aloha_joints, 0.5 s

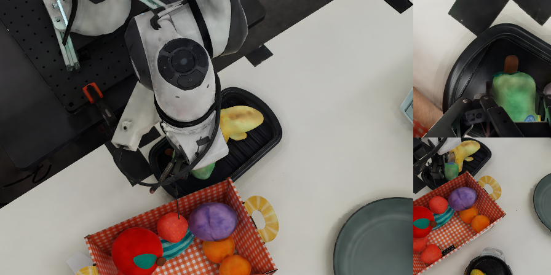R joints 3 14 -6 -159 12 173 -49, 366 -37 36, -1 0 -100, -58 82 1, 46. Camera 714 -257 1049, -33 24 -91, 60 80 0
[0.044, 0.239, -0.096, -2.777, 0.205, 3.026, -0.859, 0.52]

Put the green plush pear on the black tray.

[0.027, 0.259, -0.083, -2.763, 0.224, 3.040, -0.887, 0.06]
